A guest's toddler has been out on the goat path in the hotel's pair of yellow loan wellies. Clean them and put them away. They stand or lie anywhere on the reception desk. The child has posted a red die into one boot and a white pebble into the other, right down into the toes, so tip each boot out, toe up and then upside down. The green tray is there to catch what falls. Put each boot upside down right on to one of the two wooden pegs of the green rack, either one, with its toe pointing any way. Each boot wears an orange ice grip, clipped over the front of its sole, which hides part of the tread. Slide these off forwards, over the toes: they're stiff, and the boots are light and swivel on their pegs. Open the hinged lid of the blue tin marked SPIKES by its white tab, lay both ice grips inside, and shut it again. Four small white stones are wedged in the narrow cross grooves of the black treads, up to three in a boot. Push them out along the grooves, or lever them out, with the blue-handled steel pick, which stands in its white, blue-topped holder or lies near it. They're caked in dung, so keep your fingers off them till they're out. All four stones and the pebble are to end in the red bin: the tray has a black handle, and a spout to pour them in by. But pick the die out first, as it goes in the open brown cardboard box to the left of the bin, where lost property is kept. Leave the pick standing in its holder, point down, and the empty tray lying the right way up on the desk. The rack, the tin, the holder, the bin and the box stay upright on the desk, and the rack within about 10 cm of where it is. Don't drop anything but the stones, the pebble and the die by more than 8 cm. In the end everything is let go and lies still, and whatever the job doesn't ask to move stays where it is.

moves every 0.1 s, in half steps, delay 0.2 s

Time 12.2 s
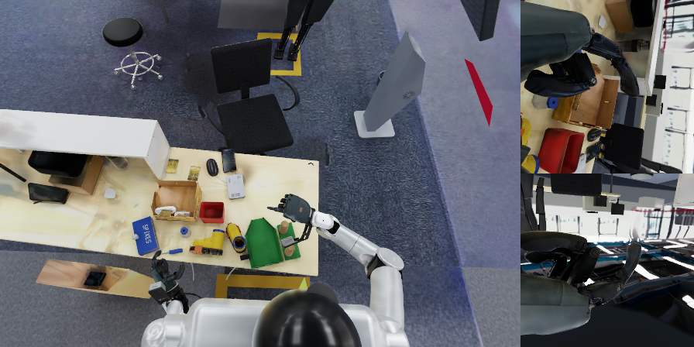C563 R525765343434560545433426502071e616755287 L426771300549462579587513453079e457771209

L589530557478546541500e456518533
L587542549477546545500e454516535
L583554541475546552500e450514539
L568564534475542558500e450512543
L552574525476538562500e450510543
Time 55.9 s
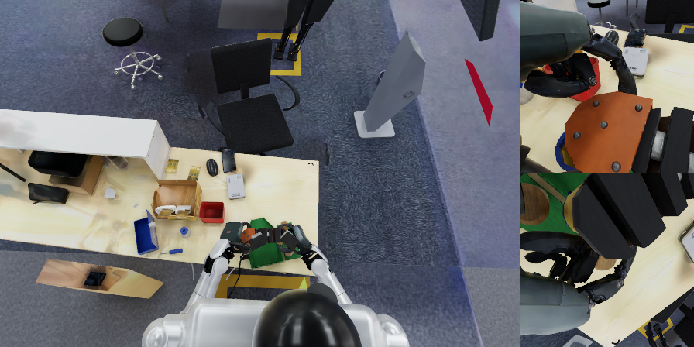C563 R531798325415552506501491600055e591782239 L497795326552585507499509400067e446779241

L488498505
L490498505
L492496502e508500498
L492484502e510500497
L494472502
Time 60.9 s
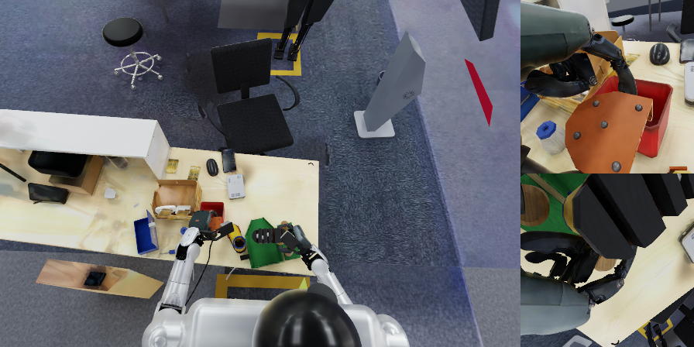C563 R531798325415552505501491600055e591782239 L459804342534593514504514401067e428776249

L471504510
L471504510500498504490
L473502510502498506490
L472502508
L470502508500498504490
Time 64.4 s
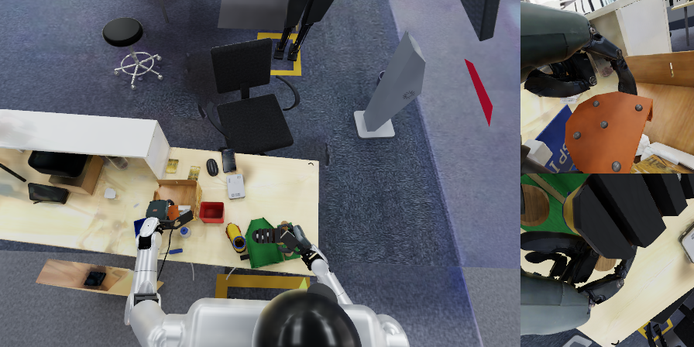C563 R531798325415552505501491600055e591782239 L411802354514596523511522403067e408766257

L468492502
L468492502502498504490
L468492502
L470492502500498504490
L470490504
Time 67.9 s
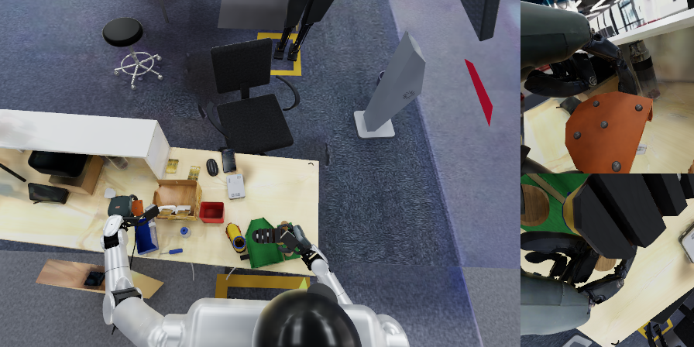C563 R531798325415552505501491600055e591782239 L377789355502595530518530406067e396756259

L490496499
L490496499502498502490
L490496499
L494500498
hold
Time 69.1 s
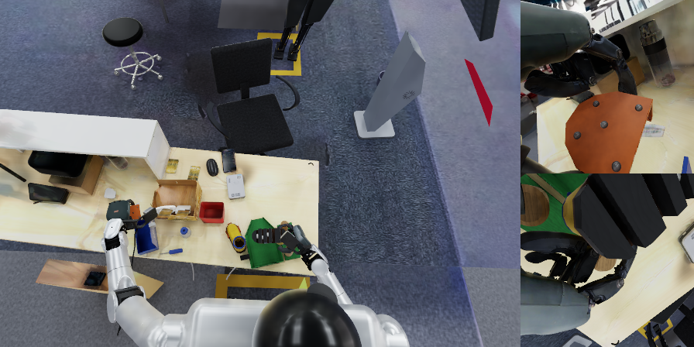C563 R531798325415552505501491600055e591782239 L371802351496598522524522406067e398757261

L504508500
hold
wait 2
L500512500e502498506
L502536502e509494523
L506554498e514492535
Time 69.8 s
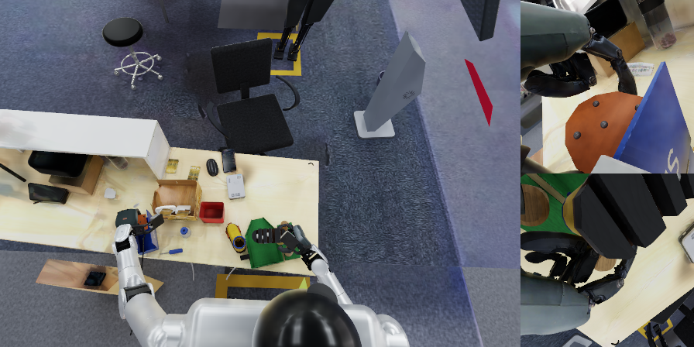C563 R531798325415552505501491600055e591782239 L373815348497599513529514405067e404761264

L510546497496500498490e512492531
L506522498e507496516
L504504502
hold
hold
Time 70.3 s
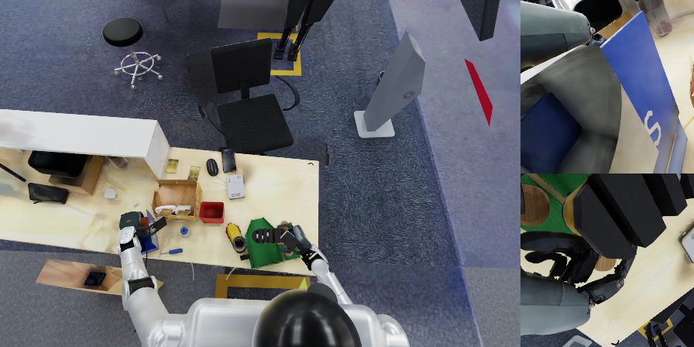C563 R531798325415552505501491600055e591782239 L374823348497599512529512405067e406759269

hold
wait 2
L500500500500500500516
L500500500500500500516
L500500500500500500513
hold
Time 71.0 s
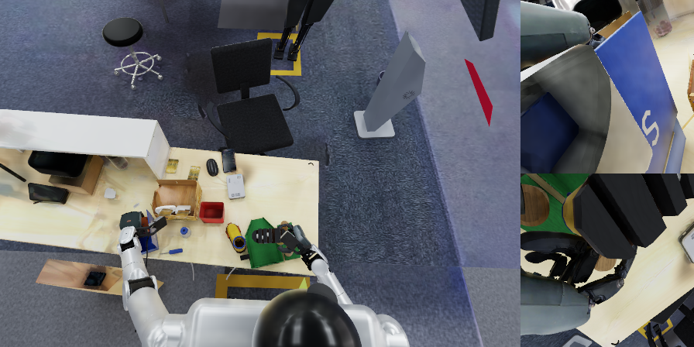C563 R531798325415552505501491600055e591782239 L374823348497599512529512405068e406759269

hold
hold
L502496500500500500468
L502492498502502498468
L500484498502500500478
L498476496500500500478
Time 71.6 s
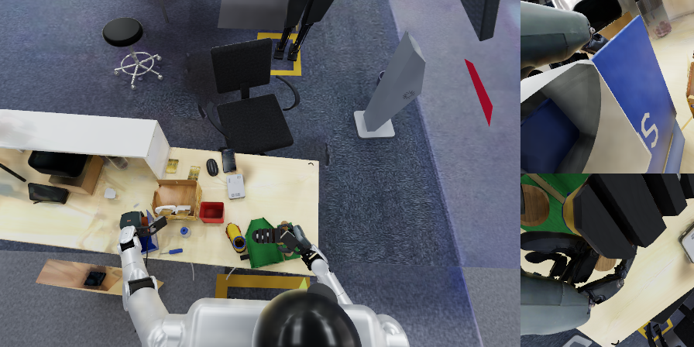C563 R531798325415552505501491600055e591782239 L375823348497599512528512405068e406760268

L498470498500500500478
L494472496
L496472498
L496480498
L498492498
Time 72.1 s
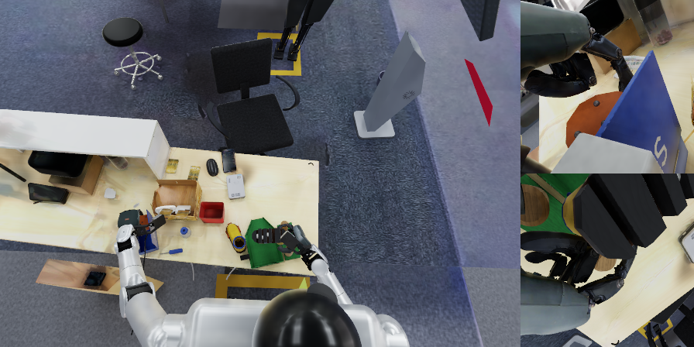C563 R531798325415552505501491600055e591782239 L375816348498599512529512405068e404761264

hold
hold
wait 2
L496512500e502498508
L496536502e508494526
L502552502e514490539
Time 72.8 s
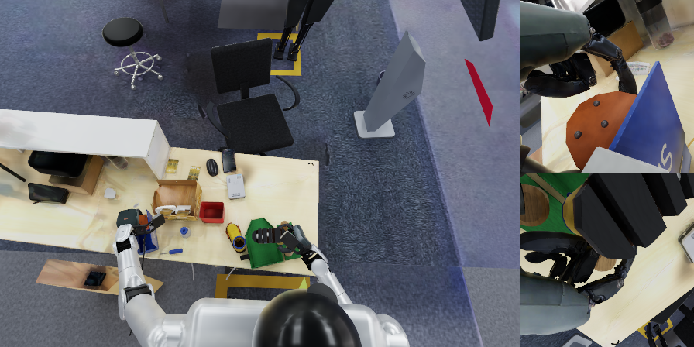C563 R531798325415552505501491600055e591782239 L374815347498599512529513405068e404761263

L506542502e512490533
L506518502e505494518
L504502504
L502500502
hold
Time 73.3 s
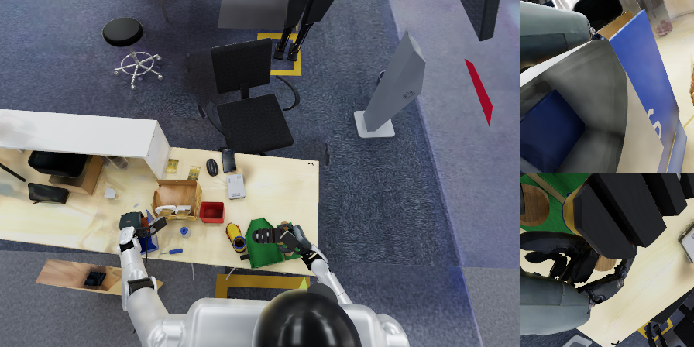C563 R531798325415552505501491600055e591782239 L374823347498599512529512405068e406759269

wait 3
L502500502500500500515
L502500502500500500515
L502500500500500500510
hold
hold
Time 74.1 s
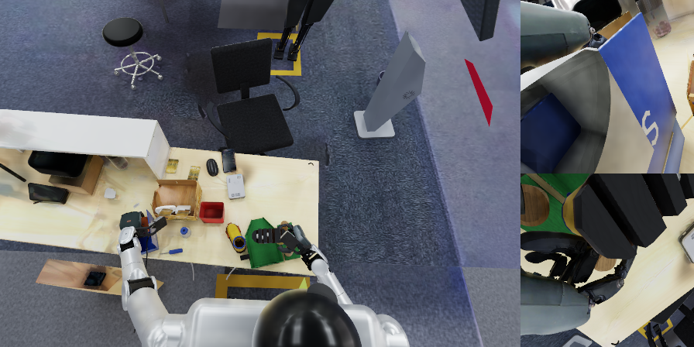C563 R531798325415552505501491600055e591782239 L374823348498599512529513405069e406759269

hold
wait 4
L500500500500500500516
L498500500500500500516
L498500500500500500510
L500500502500500500505
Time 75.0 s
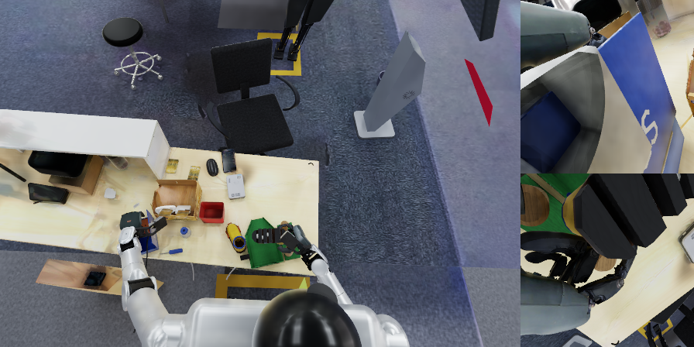C563 R531798325415552505501491600055e591782239 L374823347497599512529512405077e406759269

L500498502500500500505
L500500500500500500505
hold
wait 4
L500496500500500500460
L500490500500500500460
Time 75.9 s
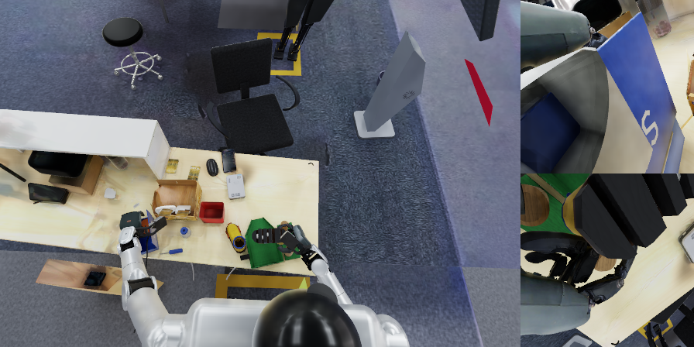C563 R531798325415552505501491600055e591782239 L374823348498599512529512405081e406759269

L498480500500500500478
L496472498500500502495
L496470498
L498472498
L498470498
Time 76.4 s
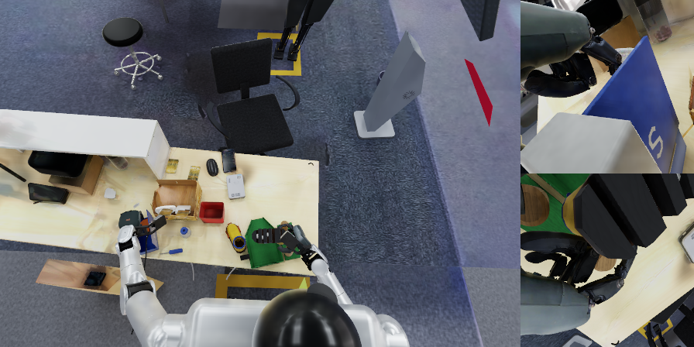C563 R531798325415552505501491600055e591782239 L375819348497599512528512405040e404760265

L498476500
L496488500
L498496498
hold
hold
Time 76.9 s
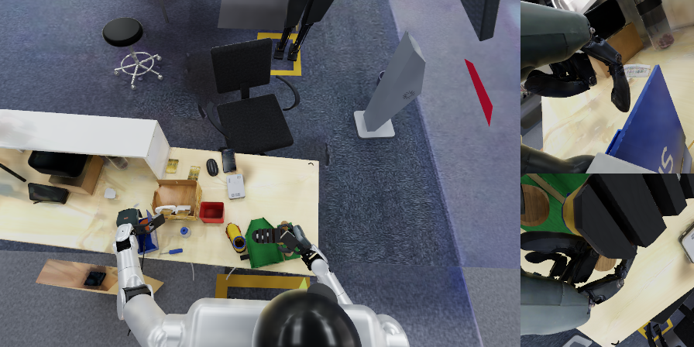C563 R531798325415552505501491600055e591782239 L375814348497599512528513405040e403761262

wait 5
L500494504e500498502
L503476514500502506500e498496502
L510450527501504512500e496494504
L518426537503506518500e494492504
L522410539503506522500e492492504
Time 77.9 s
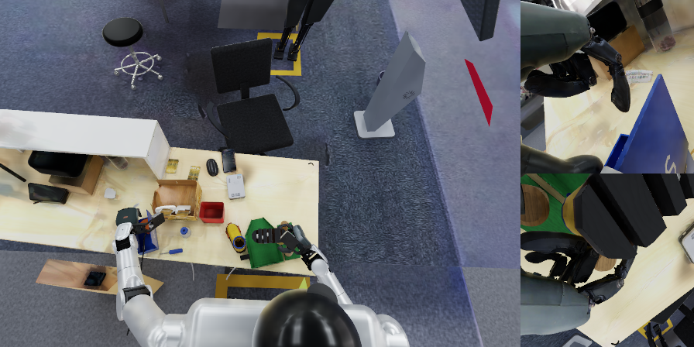C563 R530798325415552505501491600055e591782239 L375811349494599512528513405040e402760262

L528400534504506526500e492490504
L532394528506504528500e490490505
L533394520506504528500e492490504
L533402512508504528500e492492504
L530414504507502524500e494492502
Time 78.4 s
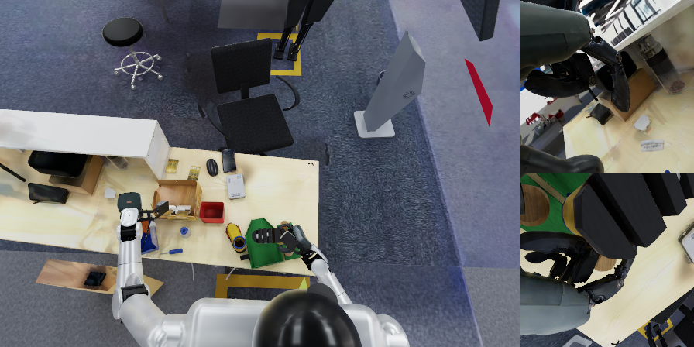C563 R530798325415552505501491600055e591782239 L381787356474595514521520404040e400758263

L524436499505502518500e494494502
L514460501505502512500e496496502
L506484502e498498502
L502496502
hold
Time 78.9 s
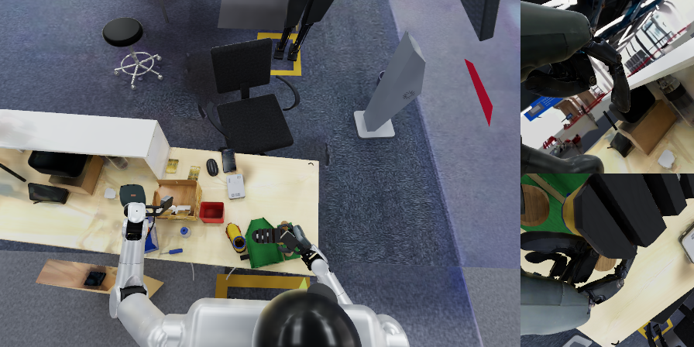C563 R530798325415552505501491600055e591782239 L387770357459589519516527405040e399757263

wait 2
L512528491496500500500e508510492
L536604464486500501500e524536467
L573692418474502500500e544562429
L598740368466502498500e558570398
L605732336466502496500e561560384
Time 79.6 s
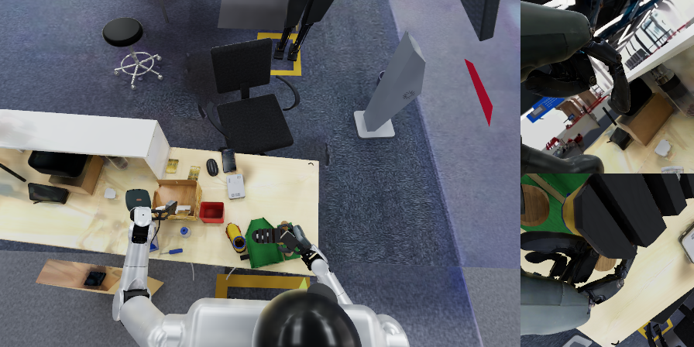C563 R530798325415552505501491600055e591782239 L391783352458590514516523404040e402761258

L593686336470500494500e554540391
L561616380480500495500e536520426
L527546446492500498500e516508467
L507510488
hold
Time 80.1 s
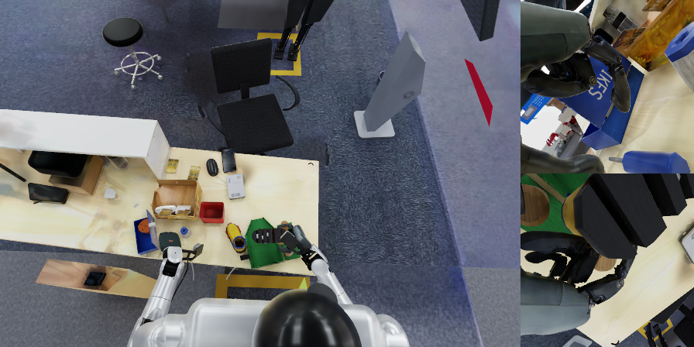C563 R530798325415552505501491600055e591782239 L411827320460591494516500401040e414772236

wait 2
L502520500e506502506
L500554500e513506515
L502560500e515506517
L502532500e509504512
L502506502
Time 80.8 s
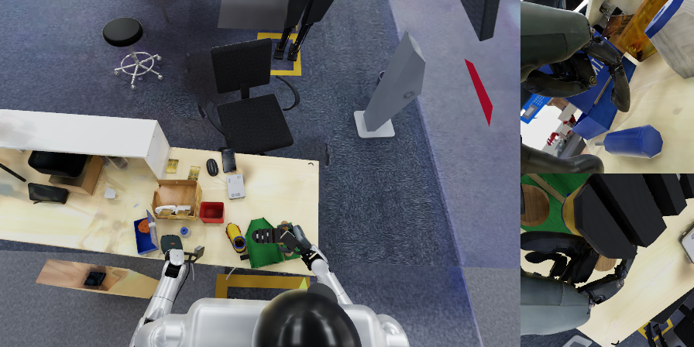C563 R530798325415552505501491600055e591782239 L411834319460591494516501401040e415773237

hold
hold
hold
L502500500500500500463
L500500500500500500463
L500500500500500500490
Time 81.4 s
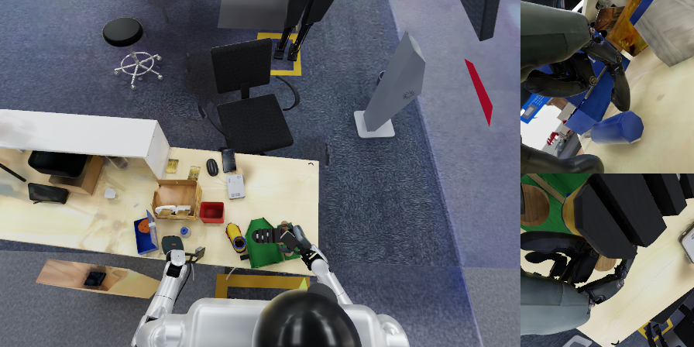C563 R530798325415552505501491600055e591782239 L412836319460591494516500401028e416773238

L500500500500500500490
L500500500500500500490
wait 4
L504494508504498492490e500500502
L518476529512496471490e498500504
L527446554523494449490e496498506
L528412574534494436490e492498506
L523388577542496437490e492496506
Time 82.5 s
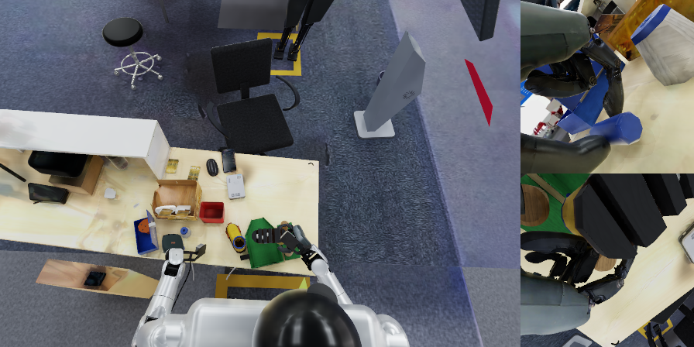C563 R530798325415552505501491600055e591782239 L415833323475597498518503402016e416773238

L510388564541498449490e492496504
L500422540528500468490e494498502
L497468516511500489490e498498502
L496492504
hold
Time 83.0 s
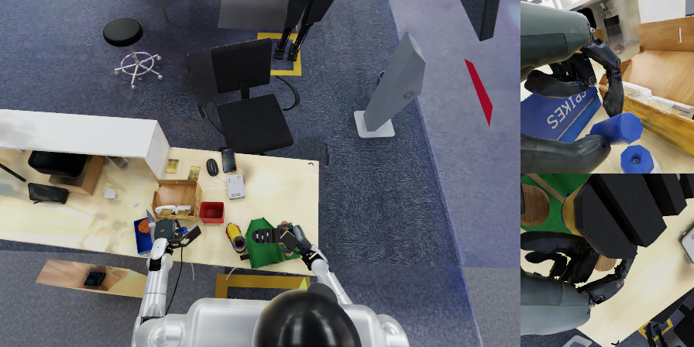C563 R530798325415552505501491600055e591782239 L420811338518595527525522406016e415773239

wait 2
L502498502502498496490e500500500
L510496503505496486490e504502498
L520494505508494471490e508504496
L526492504512490459490e514506495
L524490507513484453490e516506493
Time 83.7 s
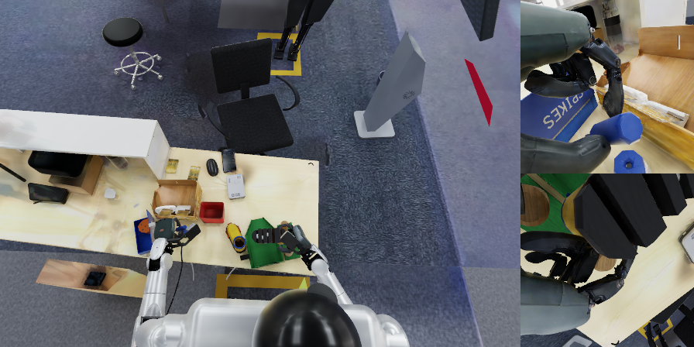C563 R530798325415552505501491600055e591782239 L422809339526592531528523407016e415773239

L518488507515480447490e518508493
L508488506515476445490e519508491
L494490502513470445490e519506491
L484494501511468449490e517506491
L478502497509470455490e516506493
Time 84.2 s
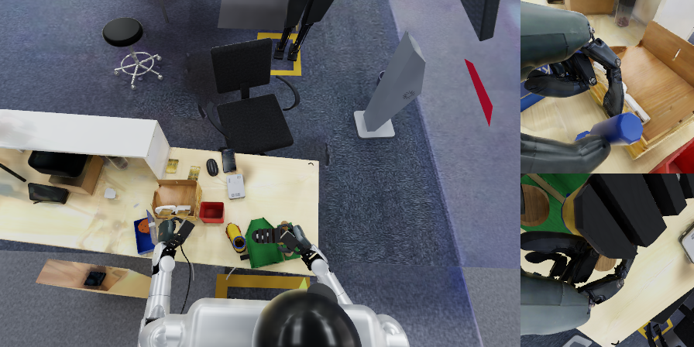C563 R530798325415552505501491600055e591782239 L426804341557565550554516418016e419775238

L478506495506472464490e514504493
L480510495502478474490e512504495
L490510495501488484490e508502498
L496506496500494494490e504502498
L498504498
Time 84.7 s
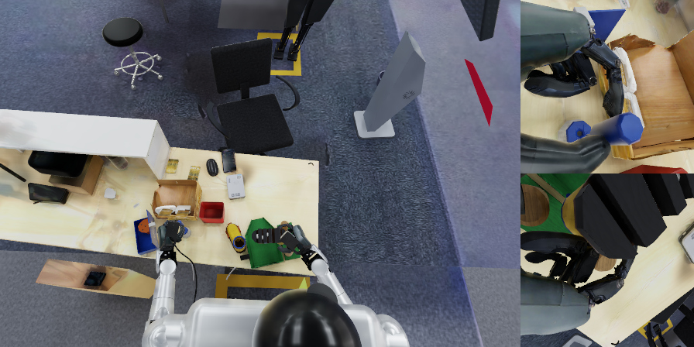C563 R530798325415552505501491600055e591782239 L421804341561540568575499434016e422776236

hold
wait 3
L498510496500502500490
L496516496502504500490
L494518496502506500490
L494514498502506502490
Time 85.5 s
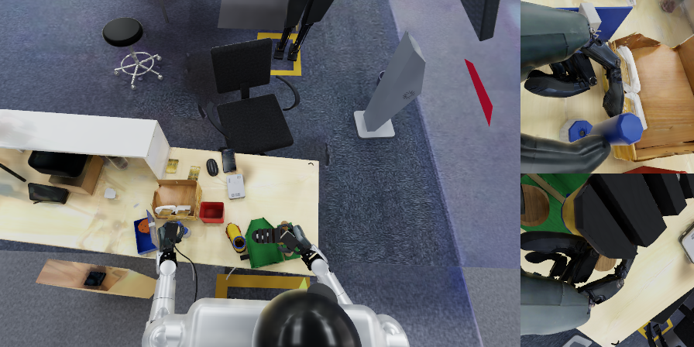C563 R530798325415552505501491600055e591782239 L420805341561539569576498434016e423776236

L496516500
L500516502
L502516502
L502514502
L500514502
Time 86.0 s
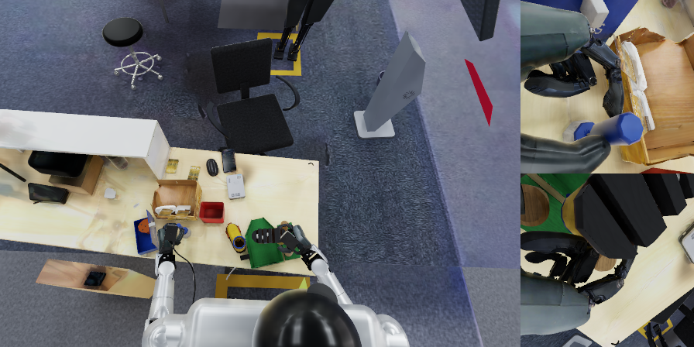C563 R530798325415552505501491600055e591782239 L419810340562539568574500432016e422776238

L500512504
L502510504
L502508502
L502508502
L502508502
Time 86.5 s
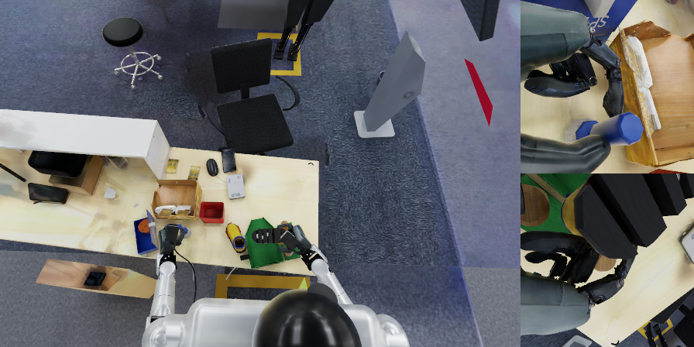C563 R530798325415552505501491600055e591782239 L419813340562539568574499432016e423776240

L502504502
L502504502
L502506502
L502506502
L500506502
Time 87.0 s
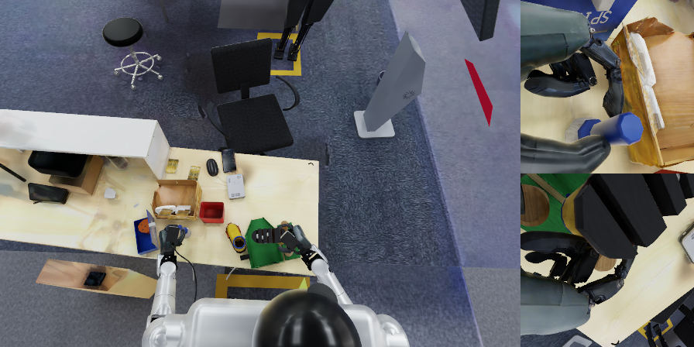C563 R530798325415552505501491600055e591782239 L419815340562539568574499432016e423776241

L500506502
L502506504
L502506504
L502506502
L502506502
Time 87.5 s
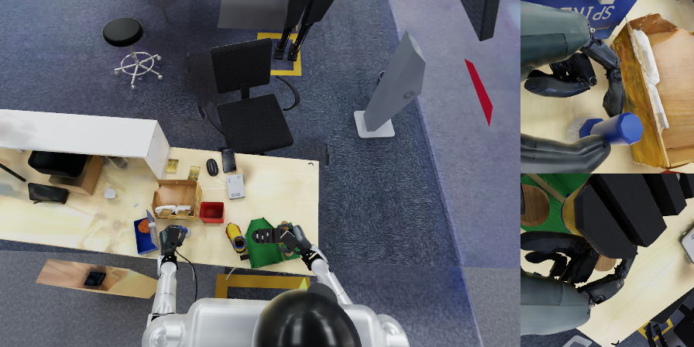C563 R530798325415552505501491600055e591782239 L419817340562539568574499432016e424776242

L502504502
hold
hold
hold
L500498502500500500532
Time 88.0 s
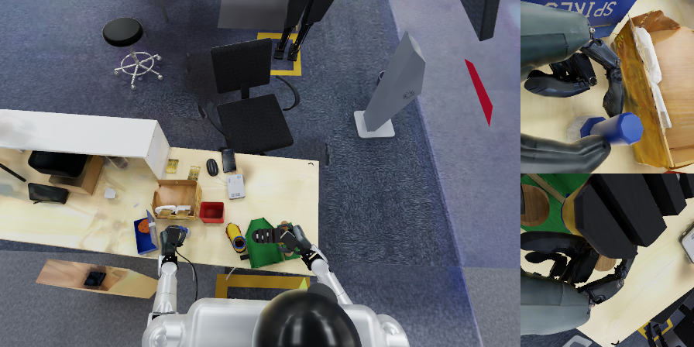C563 R530798325415552505501491600055e591782239 L419818340562539568574499432016e424776243

L500498502500500500532
L500498502498500500518
L500500502498500502506
L500502500491502511500
L500502500483502517500
L500502498477502523500
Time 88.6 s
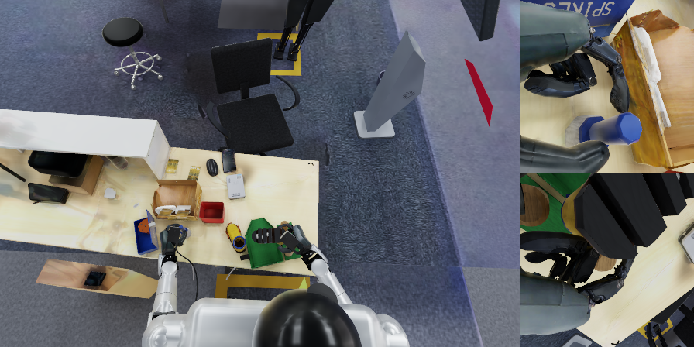C563 R530798325415552505501491600055e591782239 L419819340562542567573499432034e424776243

L500504498473502526500
L500502498475502525500
L500502500475502525500
L500504500473502526500
L500500502473502526500
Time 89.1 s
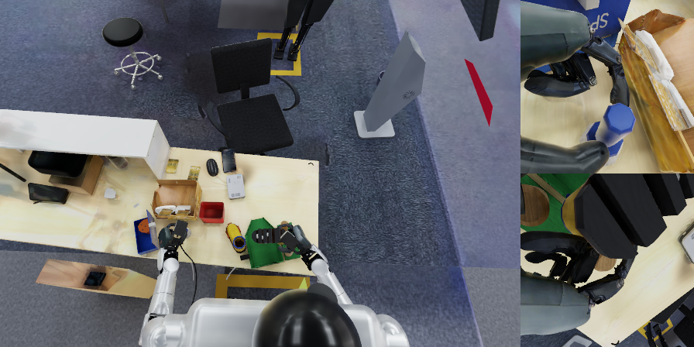C563 R530798325415552505501491600055e591782239 L420820340551567554573500431034e420775241

L502498502475504525500
L502500504475504525500
L500500504475502525500
L500498504476502527500
L500498504477502525500e517504521
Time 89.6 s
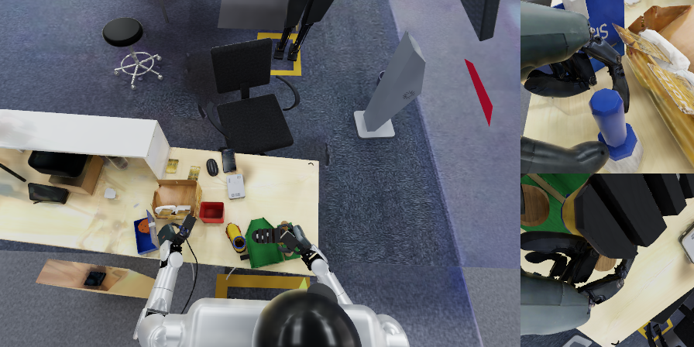C563 R530798325415552505501491600055e591782239 L420821340533588533571499430034e417773244

L502498504481502521500e559520515
L504498504490498509500
L504498502
L496498500
hold
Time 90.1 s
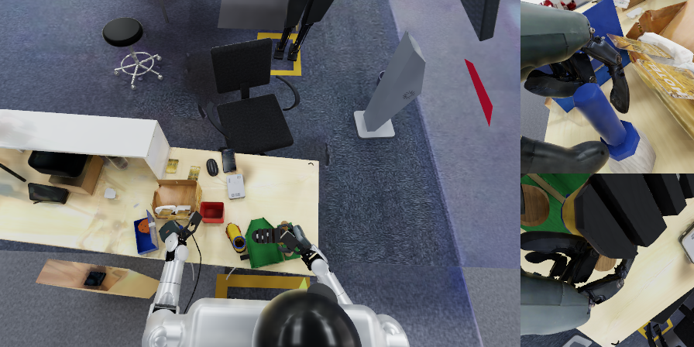C563 R530798325415552505501491600055e591782239 L420822341518597518570500428034e423775248

hold
hold
hold
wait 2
L500500500500500500462
L500500500500500500462
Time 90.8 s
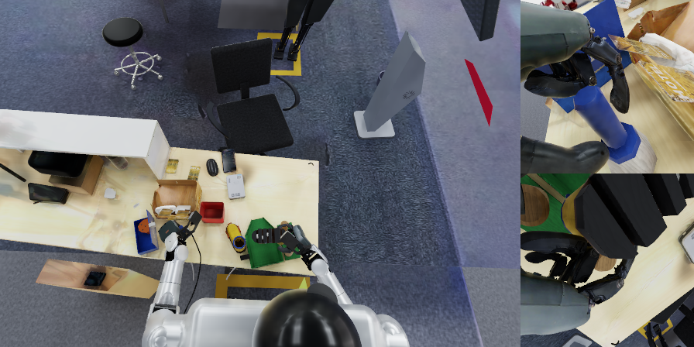C563 R530798325415552505501491600055e591782239 L420822341518597518570500429034e423775248

L500500500500500500487
L500500500500500500487
L500500500500500500487
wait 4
L500488500
L500476500
L500472500
L502484500
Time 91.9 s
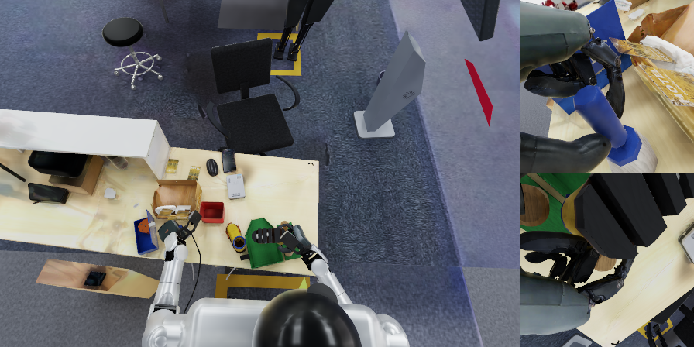C563 R530798325415552505501491600055e591782239 L420820341517597518570500429019e424775248

L502484500
L500476498e530508498
L500472500e532506498
L502484500
L502482500
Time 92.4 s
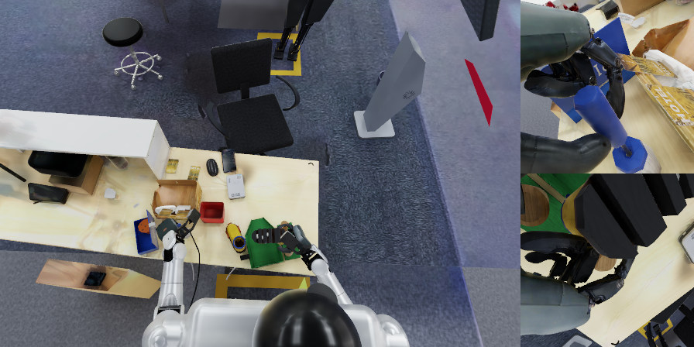C563 R530798325415552505501491600055e591782239 L420814341517597517570500429019e429777248

L502474500
L502470502e534504506
L502482502e537504508
L504492504
hold
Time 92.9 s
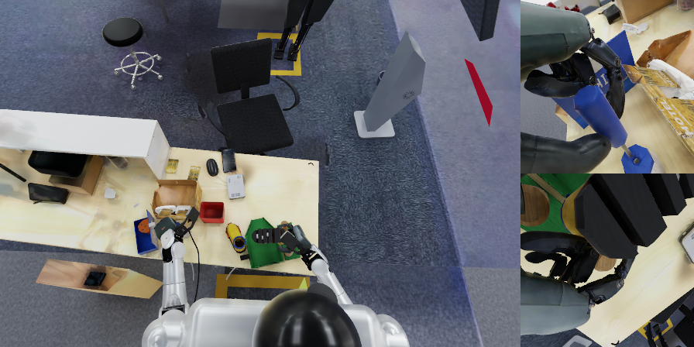C563 R530798325415552505501491600055e591782239 L420808340517597517570500429019e434777248

hold
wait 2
L515492511502506498490e498498506
L552472533508522496490e495496518
L606442560518542493490e492492535
L650416569524558493490e491488551
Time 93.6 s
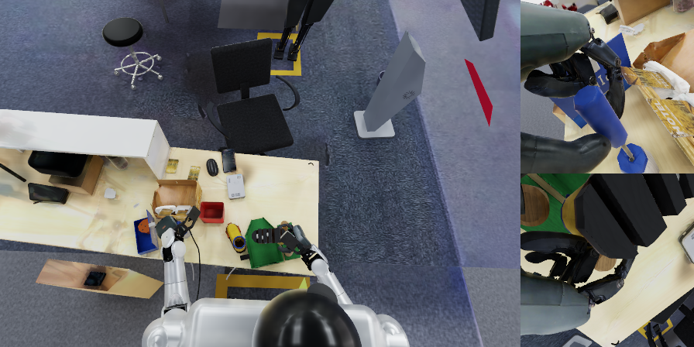C563 R530798325415552505501491600055e591782239 L423807342520596518567500426019e436777250

L684400559526572492490e490482561
L702394534524580495490e486476569
L704400502522584499490e486472571
L692416469520586503490e486468567
L667436440514582505490e486466563
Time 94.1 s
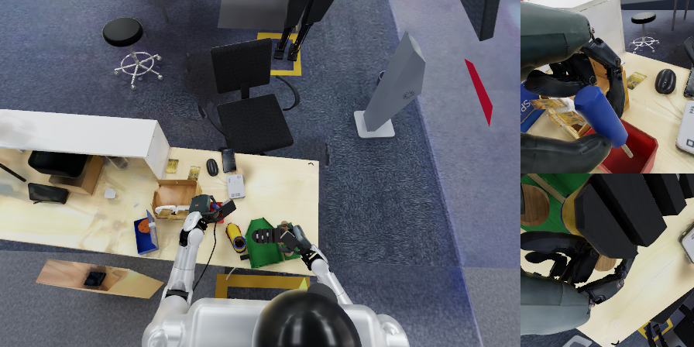C563 R530798325415552505501491600056e591782239 L468784354539590518513514402019e433773263

L632458426508572508490e485466555
L598478426505560510490e487470545
L564492438503546510490e490476533
L532496462500526506490e493484520
L509500485500510504490e496494508
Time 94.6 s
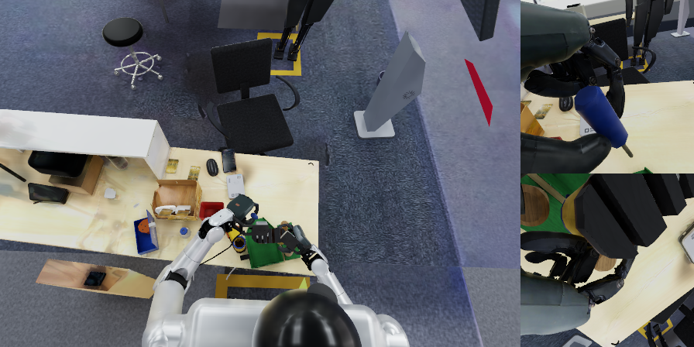C563 R530798325415552505501491600056e591782239 L504772338541591499450522416019e430766277

hold
hold
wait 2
L500514500
L502524500
L500528498496500500490
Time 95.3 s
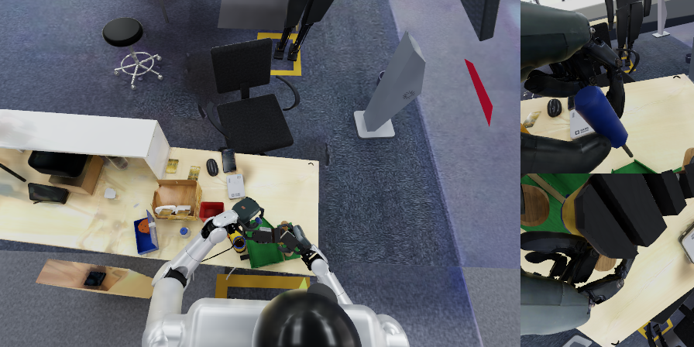C563 R530798325415552505501491600056e591782239 L507771335539592496442521421019e430764279

L500530496
L500532498
L502528498
L500518494
L499510490
